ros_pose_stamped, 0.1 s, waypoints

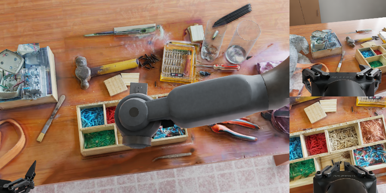R 353 28 39, 13 -3 -99, -19 -98 0, 12. L 304 335 159, 79 -22 -57, -26 -96 1, 102. Camera 107 45 986, 35 -5 -93, -13 -99 0
right_pose: {position: {x: 0.3528, y: 0.0276, z: 0.0389}, orientation: {x: 0.993, y: -0.096, z: 0.068, w: 0.007}}
right_gripper: {position: 0.0120}
left_pose: {position: {x: 0.3036, y: 0.3354, z: 0.1586}, orientation: {x: 0.878, y: -0.115, z: 0.460, w: 0.068}}
left_gripper: {position: 0.1018}

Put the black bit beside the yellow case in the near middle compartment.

right_pose: {position: {x: 0.3717, y: 0.0202, z: 0.0745}, orientation: {x: 0.993, y: -0.098, z: 0.068, w: 0.005}}
right_gripper: {position: 0.0116}
